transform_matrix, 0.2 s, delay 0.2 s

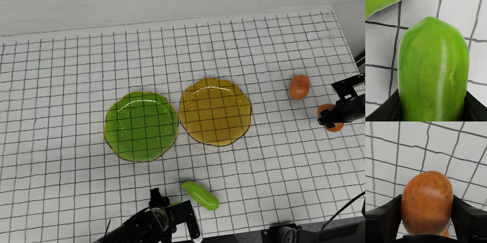R 339 -512 77, 14 -9 -99, -21 97 -12, 59. L 119 36 69, 5 -12 -99, -99 -16 -3, 39. Camera 150 -10 776, 32 -4 -95, -12 -99 0
right matrix: -0.968 -0.210 0.135 0.339 -0.223 0.971 -0.091 -0.512 -0.112 -0.118 -0.987 0.077; gripper: 0.059
left matrix: 0.153 -0.987 0.045 0.119 -0.980 -0.158 -0.119 0.036 0.125 -0.026 -0.992 0.069; gripper: 0.039

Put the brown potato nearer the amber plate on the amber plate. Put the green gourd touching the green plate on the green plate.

right matrix: -0.979 -0.163 0.119 0.370 -0.174 0.981 -0.084 -0.391 -0.103 -0.103 -0.989 0.098; gripper: 0.053
left matrix: 0.338 -0.939 0.069 0.237 -0.933 -0.344 -0.103 0.065 0.120 -0.030 -0.992 0.092; gripper: 0.033
